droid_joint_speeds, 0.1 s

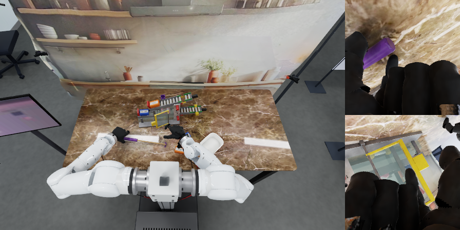R joints -87 -55 44 -108 -35 11 -6, 387 19 135, 2 94 -34, -100 4 4, 47, tips -4 -111 212, 8 -175 198, -24 -127 100, -12 -128 91, 9 -120 81. L joints 93 -26 -57 -92 56 -4 3, 399 333 12, -1 -18 -98, 99 -11 1, 42, tips -33 116 205, -19 165 198, -28 125 101, -16 123 93, 2 118 87. Camera -164 -33 1264, 53 1 -85, 3 -100 0

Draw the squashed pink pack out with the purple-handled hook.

[0.00, 0.00, 0.00, 0.00, 0.00, 0.00, 0.00, 0.49, 0.000, 0.000, 0.000, 0.000, 0.000, 0.000, 0.000, 0.000, 0.000, 0.000, 0.000, 0.000, 0.000, 0.000, 0.000, 0.01, 0.02, 0.00, -0.01, -0.01, 0.01, 0.01, 1.00, 0.035, 0.030, -0.009, 0.018, -0.050, -0.037, 0.000, 0.000, 0.000, 0.000, 0.000, 0.000, 0.000, 0.000, 0.000]
